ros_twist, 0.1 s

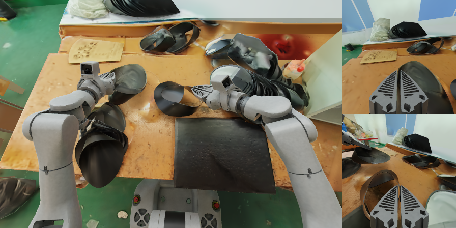R 681 -69 104, 57 58 -58, 73 -68 3, 6. L 726 323 139, 80 11 -59, 5 -99 -11, 8. Camera 334 -4 668, 36 6 -93, 6 -100 -4

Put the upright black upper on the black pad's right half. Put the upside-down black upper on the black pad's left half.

right_twist: {linear: {x: 0.000, y: 0.000, z: 0.000}, angular: {x: 0.00, y: 0.00, z: 0.00}}
right_gripper: {position: 0.000}
left_twist: {linear: {x: -0.004, y: 0.000, z: -0.005}, angular: {x: 0.00, y: 0.00, z: 0.00}}
left_gripper: {position: 0.000}
